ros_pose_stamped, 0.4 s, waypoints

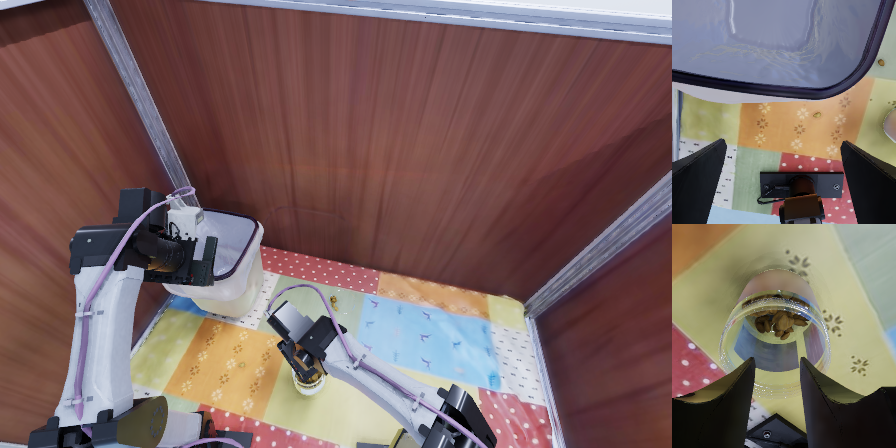R 169 3 117, 22 23 -95, 72 -69 0, 33. L 273 270 312, 49 -1 -87, -2 -100 0, 87. Camera -45 -56 871, 67 2 -74, 7 -100 3
right_pose: {position: {x: 0.1686, y: 0.0031, z: 0.1168}, orientation: {x: -0.908, y: -0.388, z: -0.148, w: 0.062}}
right_gripper: {position: 0.0333}
left_pose: {position: {x: 0.2726, y: 0.2697, z: 0.3123}, orientation: {x: 0.968, y: -0.007, z: 0.253, w: 0.004}}
left_gripper: {position: 0.0870}

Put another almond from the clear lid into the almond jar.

right_pose: {position: {x: 0.2402, y: -0.0102, z: 0.1545}, orientation: {x: -0.940, y: -0.277, z: -0.170, w: 0.104}}
right_gripper: {position: 0.0327}
left_pose: {position: {x: 0.2728, y: 0.2697, z: 0.3125}, orientation: {x: 0.967, y: -0.007, z: 0.253, w: 0.004}}
